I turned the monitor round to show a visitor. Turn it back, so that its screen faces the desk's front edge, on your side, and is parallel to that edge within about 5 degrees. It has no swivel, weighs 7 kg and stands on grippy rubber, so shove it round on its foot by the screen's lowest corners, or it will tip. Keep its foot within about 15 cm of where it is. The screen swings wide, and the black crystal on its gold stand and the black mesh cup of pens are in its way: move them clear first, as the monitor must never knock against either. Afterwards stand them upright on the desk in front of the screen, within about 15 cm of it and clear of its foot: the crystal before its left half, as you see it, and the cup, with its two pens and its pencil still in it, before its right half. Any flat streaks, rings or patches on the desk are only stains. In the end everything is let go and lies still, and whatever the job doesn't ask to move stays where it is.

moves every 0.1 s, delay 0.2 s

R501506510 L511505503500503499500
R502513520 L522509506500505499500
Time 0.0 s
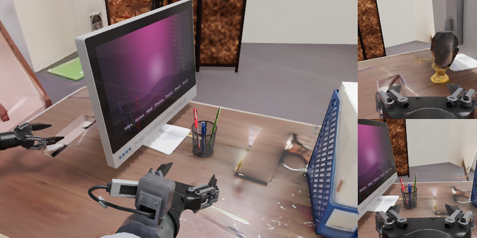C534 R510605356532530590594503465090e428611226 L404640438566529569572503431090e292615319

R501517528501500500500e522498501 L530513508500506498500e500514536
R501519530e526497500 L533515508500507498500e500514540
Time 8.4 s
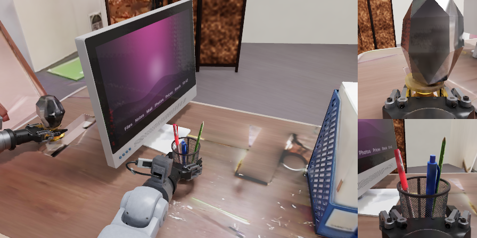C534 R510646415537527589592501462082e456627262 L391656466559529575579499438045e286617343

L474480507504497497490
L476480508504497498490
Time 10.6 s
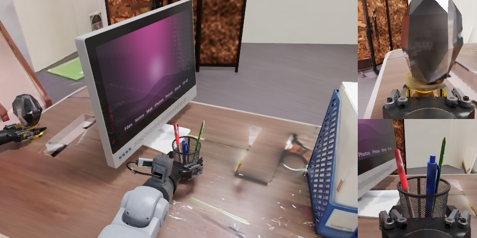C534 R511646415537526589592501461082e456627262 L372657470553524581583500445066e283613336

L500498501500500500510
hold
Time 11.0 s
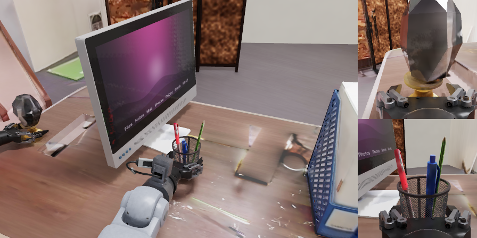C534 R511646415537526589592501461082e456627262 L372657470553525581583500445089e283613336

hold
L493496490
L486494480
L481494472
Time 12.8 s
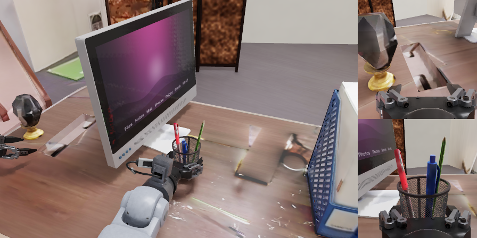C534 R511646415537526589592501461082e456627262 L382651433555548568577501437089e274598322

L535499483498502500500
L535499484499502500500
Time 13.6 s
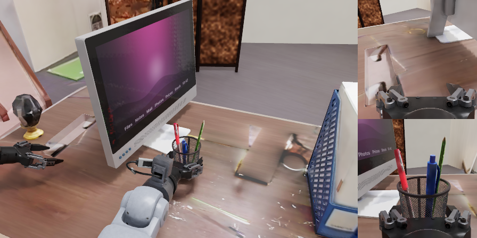C534 R511646415537526589592501461082e456627262 L409652420557553563574501432089e287614327

L536501482498503501500
L535502482498503501500
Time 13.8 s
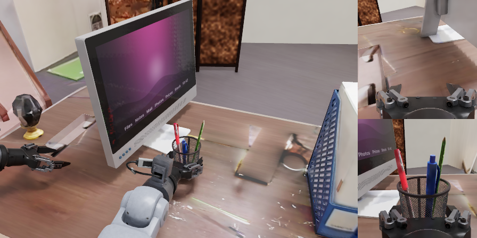C534 R511646415537526589592501461082e456627262 L415652417557555561573501432089e291618330

L535501483499503501500e524518516
L533502484499502501500e516517542
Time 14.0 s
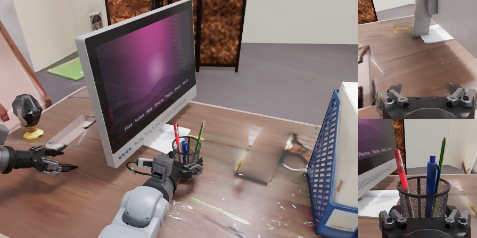C534 R511646415537526589592501461082e456627262 L422652413558556559571500430089e296622332

L535502483498503501500
L534501484499503502500
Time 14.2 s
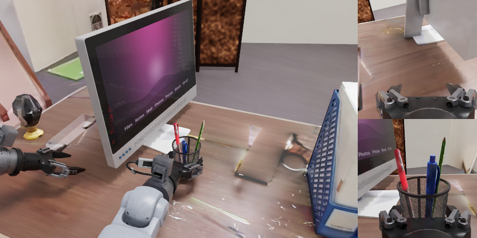C534 R511646415537526589592501461082e456627262 L429652410558557558571500430089e300626339

L529500486500503502500e522511542
L522501489500503501500
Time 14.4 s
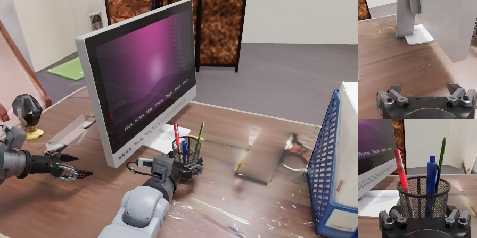C534 R511646415537526589592501461082e456627262 L435652407558559557570499429089e304628348

L517502492
L515503492e515504518
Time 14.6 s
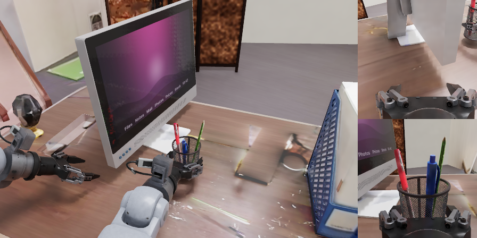C534 R511646415537526589592501461082e456627262 L440652405559559556569500427089e308630354

L513502493499501501500e513503523
L511500496
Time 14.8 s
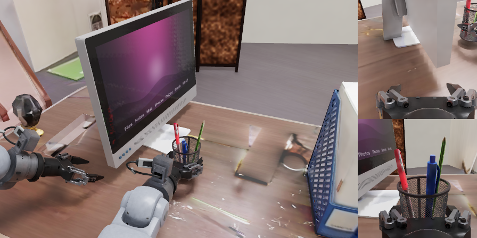C534 R511646415537526589592501461082e456627262 L443653403559560555569499428089e310631357

L508501496
L507502495e508500517
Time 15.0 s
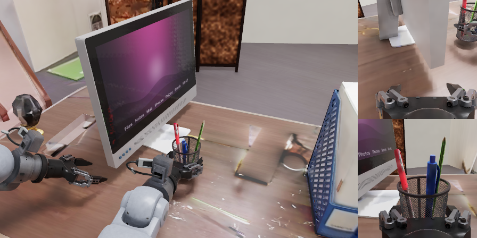C534 R511646415537526589592501461082e456627262 L445652403559560555568500427089e313632360

L506502496500501501500e508499524
L507501498
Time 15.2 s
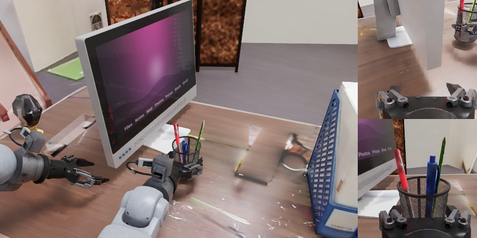C534 R511646415537526589592501461082e456627262 L446653401559560554568499427089e314632362

L507501497
L504502498e507500512
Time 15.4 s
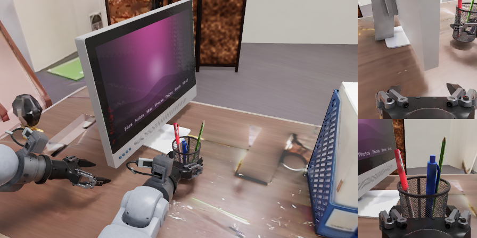C534 R511646415537526589592501461082e456627262 L448652401559560554567500426089e316632365

L501501499e503499512
hold
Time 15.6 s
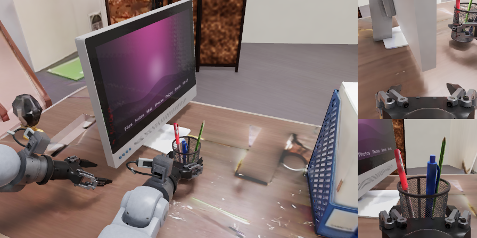C534 R511646415537526589592501461082e456627262 L449653400559560553567499426089e316632367

hold
hold
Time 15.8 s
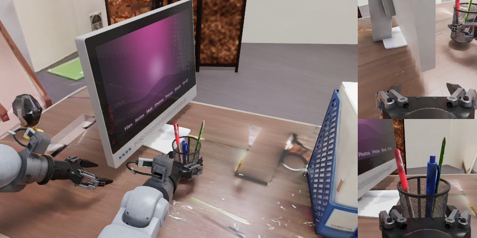C534 R511646415537526589592501461082e456627262 L449652400559560554567500426089e317632369

hold
L505502506500500501481
L511502511500500501481
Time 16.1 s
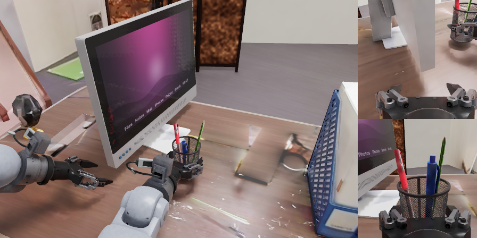C534 R511646415537526589592501461082e456627262 L449653400559560554567500426089e317632369

L515500516500500500486e517498524
L517501516e517496530
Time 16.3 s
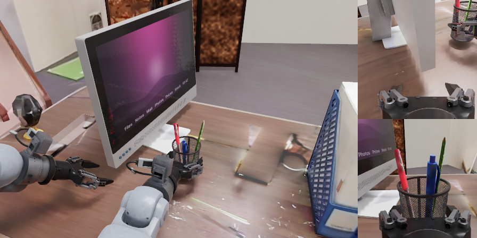C534 R511646415537526589592501461082e456627262 L451653403558561554567501426074e319632371

L515500518
L514501515
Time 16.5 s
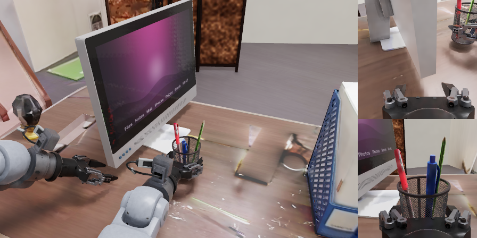C534 R511646415537526589592501461082e456627262 L454653406559561553567500426071e322631375

L513501512e515494524
L512500512e514491529
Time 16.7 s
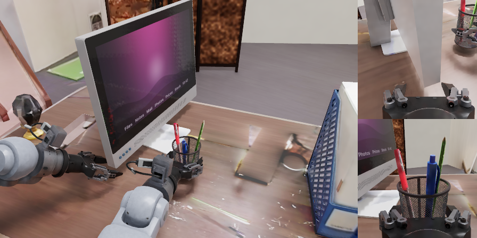C534 R511646415537526589592501461082e456627262 L457654409559561554567501426071e325630379

L504499513
L497500510500499501500
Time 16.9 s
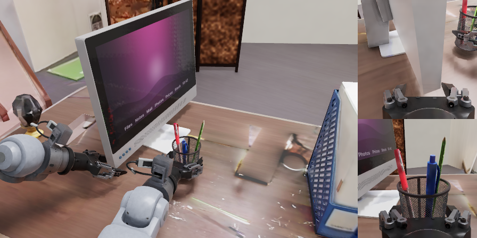C534 R511646415537526589592501461082e456627262 L459653411559561553567500426071e327629383

L492500506e496489520
L491498505e494486526
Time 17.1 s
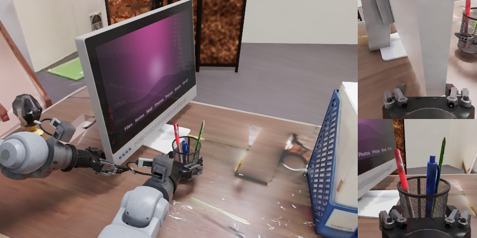C534 R511646415537526589592501461082e456627262 L459654413558561554567501426071e327628387

L490495507501501501500
L487496510
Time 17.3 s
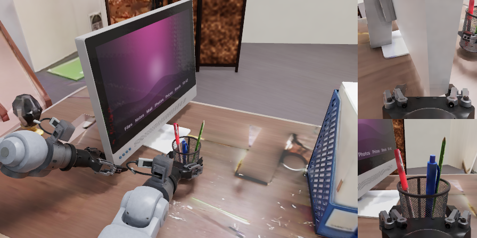C534 R511646415537526589592501461082e456627262 L458654412559562552567499426071e326626390

L486496513
L487496513e491487518
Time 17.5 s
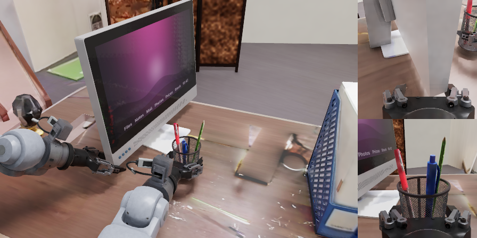C534 R511646415537526589592501461082e456627262 L456653412559562551566500425072e324624393

L485496514e490483522
L482496517503498501500
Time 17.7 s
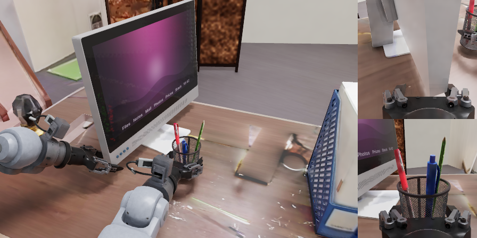C534 R511646415537526589592501461082e456627262 L454653413559563551566498425072e322622396

L480496519502498501500
L479497520
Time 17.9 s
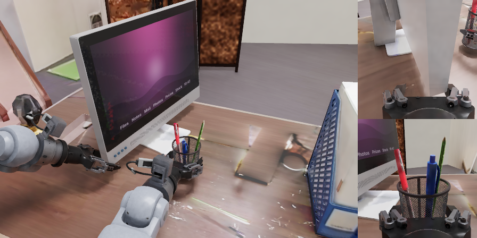C534 R511646415537526589592501461082e456627262 L451653414559563551566499425072e319619399

L477497522502497501500e479481514
L477497523502497500500e479478516
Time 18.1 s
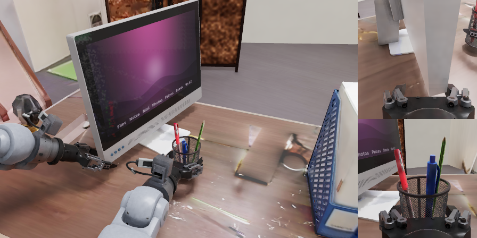C534 R511646415537526589592501461082e456627262 L448652416559563551566499425072e316617401

L477497524502498501500
L477497523
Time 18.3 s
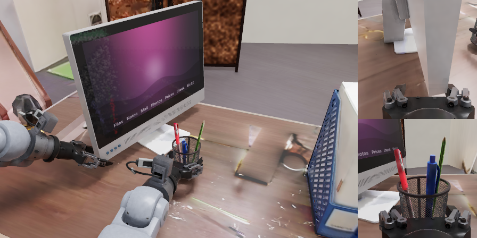C534 R511646415537526589592501461082e456627262 L444652419558563551566499425072e312613403

L479496522
L479497523
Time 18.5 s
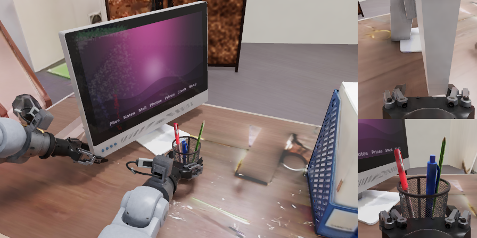C534 R511646415537526589592501461082e456627262 L440652423558563551567500425072e307609405

L480498524
L480498525
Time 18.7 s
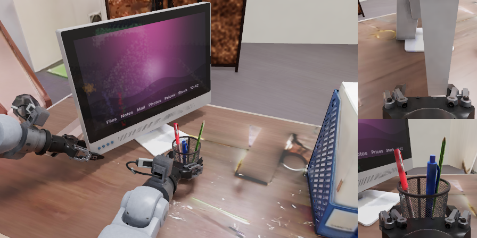C534 R511646415537526589592501461082e456627262 L436651426558563551566499425072e303606406

L480498527e482477508
L480498528501498502500e484476508
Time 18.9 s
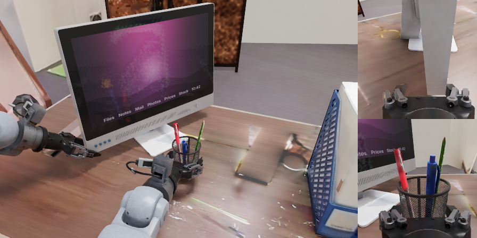C534 R511646415537526589592501461082e456627262 L433652429558563551566499425072e299602407

L481497529500499503500
L482497529500499503500
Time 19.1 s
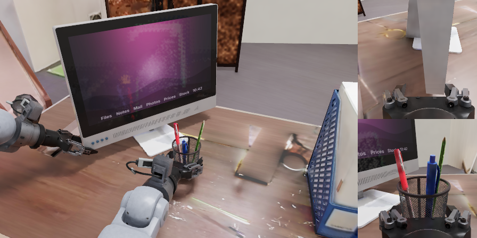C534 R511646415537526589592501461082e456627262 L430652432558564551566499425072e296598408

L483497531500498503500
L484497532501497503500
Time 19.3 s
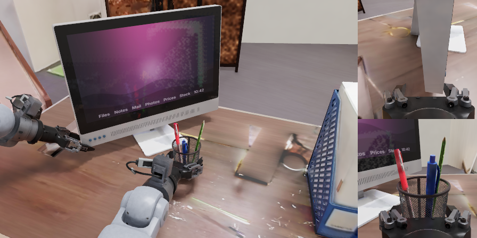C534 R511646415537526589592501461082e456627262 L427652436557566549566499424072e294594409

L484496534501497502500
L484496534501498502500
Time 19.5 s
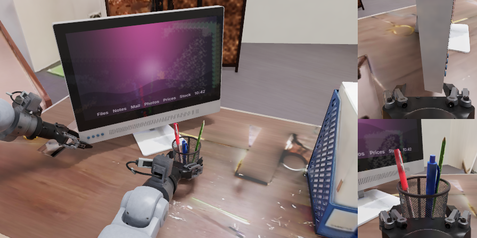C534 R511646415537526589592501461082e456627262 L424652439556568548566499425072e292591410

L485496536501498503500
L487496536501497502500
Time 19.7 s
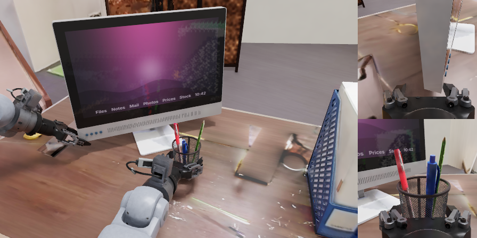C534 R511646415537526589592501461082e456627262 L422652443555569547565499424072e290588411

L488495536501497502500
L488495536501497502500e498484507
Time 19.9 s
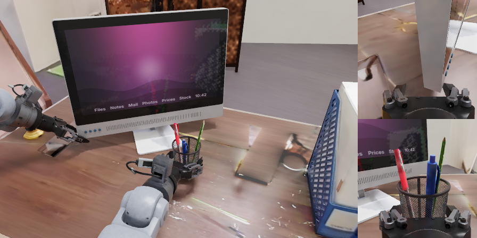C534 R511646415537526589592501461082e456627262 L420653447554571546565499424072e289586411

L489494536501497502500e499484508
L489494536502498502500
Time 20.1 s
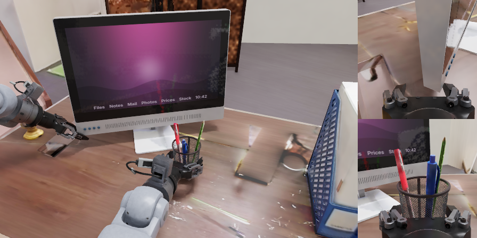C534 R511646415537526589592501461082e456627262 L418653451552573544566499425072e289583412

L491494535502499502500
L492494534503500503500
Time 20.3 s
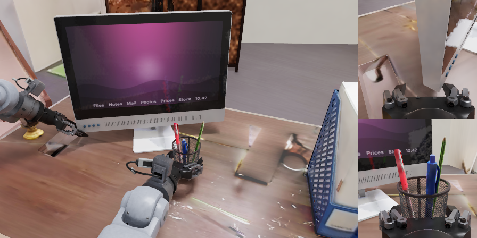C534 R511646415537526589592501461082e456627262 L417653455551574544566499424072e289581413

L494493533504501504500
L493491535506501504500e504487509
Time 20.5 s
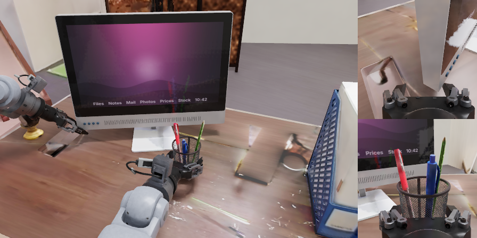C534 R511646415537526589592501461082e456627262 L416653458551575542563500423072e289580414

L493491539507501504500e504485509
L492489541508501504500
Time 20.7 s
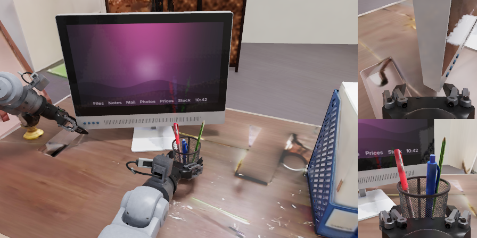C534 R511646415537526589592501461082e456627262 L417654459550577539560502420073e290578416

L494489535507501503500
L497491526505502503500
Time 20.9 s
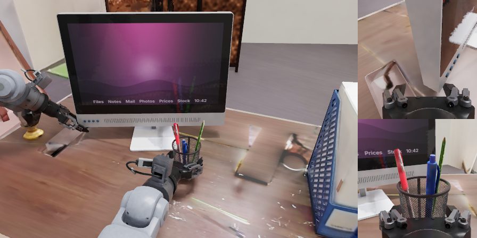C534 R511646415537526589592501461082e456627262 L415653466548577542558507419073e291577417

L499493523504503503500e504488508
L500493525505504502500e505486508
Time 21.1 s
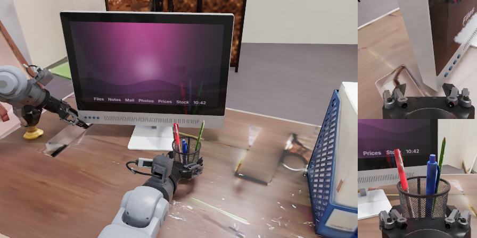C534 R511646415537526589592501461082e456627262 L415652469548577542556510418072e291575418

L498491530507503502500
L497490534507502502500
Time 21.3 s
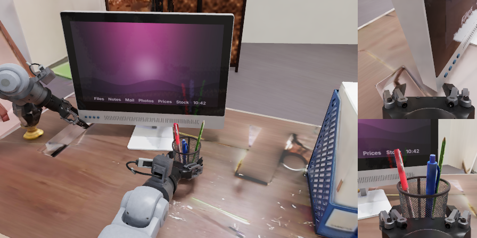C534 R511646415537526589592501461082e456627262 L416653469548578540551512415072e292574419

L497489537508502502500
L498489533507502502500e506488507
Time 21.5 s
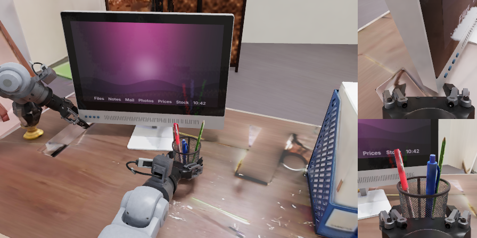C534 R511646415537526589592501461082e456627262 L416653473548578541548515414073e293572420

L500490529506503502500e507487509
L502490528506504502500
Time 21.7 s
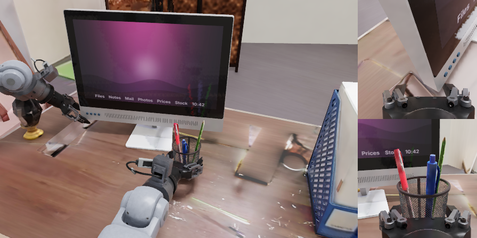C534 R511646415537526589592501461082e456627262 L415652478548577542546519413072e294571421

L502490528506503502500
L502489528506503502500
